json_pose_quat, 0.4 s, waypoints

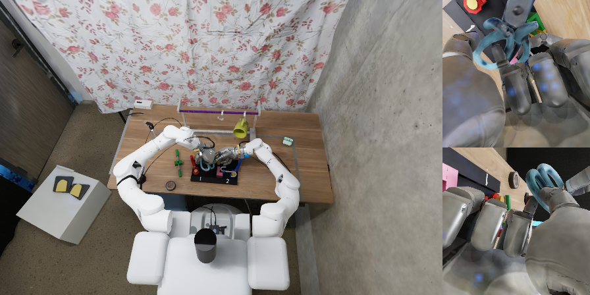R 444 37 162, -78 62 -2, -38 -45 81, 7, tips -55 -153 232, -54 -167 233, -29 -143 139, -8 -144 135, 11 -149 126. L 424 101 196, 24 41 -88, 26 -90 -35, 19, tips -62 152 219, -61 180 220, -33 154 124, -12 156 120, 8 162 113. Camera -193 -43 1420, 51 2 -86, 5 -100 0
{"right": {"position": [0.444, 0.037, 0.162], "rotation": [0.095, 0.495, -0.516, -0.693], "gripper": 0.007, "thumb": [-0.055, -0.153, 0.232], "index": [-0.054, -0.167, 0.233], "middle": [-0.029, -0.143, 0.139], "ring": [-0.008, -0.144, 0.135], "little": [0.011, -0.149, 0.126]}, "left": {"position": [0.424, 0.101, 0.196], "rotation": [0.200, -0.964, -0.103, -0.144], "gripper": 0.019, "thumb": [-0.062, 0.152, 0.219], "index": [-0.061, 0.180, 0.220], "middle": [-0.033, 0.154, 0.124], "ring": [-0.012, 0.156, 0.120], "little": [0.008, 0.162, 0.113]}}

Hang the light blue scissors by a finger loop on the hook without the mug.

{"right": {"position": [0.437, 0.038, 0.168], "rotation": [0.083, 0.448, -0.502, -0.735], "gripper": 0.000, "index": [-0.054, -0.167, 0.232], "ring": [-0.008, -0.144, 0.134]}, "left": {"position": [0.418, 0.108, 0.247], "rotation": [0.177, -0.965, -0.138, -0.138], "gripper": 0.022, "thumb": [-0.062, 0.153, 0.219], "index": [-0.061, 0.179, 0.220]}}
